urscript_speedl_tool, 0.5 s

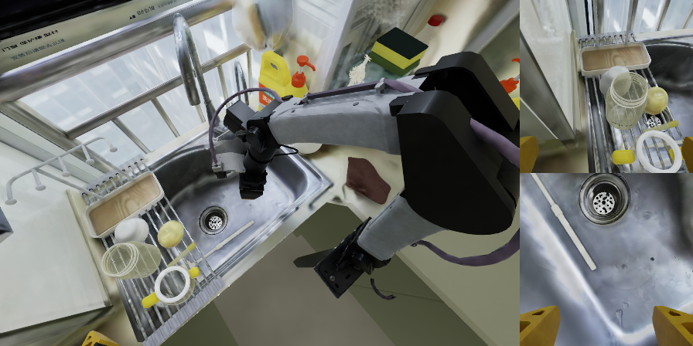R -40 493 213, -32 94 -15, -10 12 99, 60. L -258 317 -109, -40 48 78, 88 -4 47, 94. Camera 533, 0 90 45, 100 0 0

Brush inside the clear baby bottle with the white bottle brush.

speedl(in_tool([-0.009, -0.039, 0.188, 0.23, -0.03, -0.63]), a=5) # right
rq_move(110) # right
speedl(in_tool([-0.063, 0.092, 0.124, 0.22, 0.29, 0.01]), a=5) # left
rq_move(0) # left
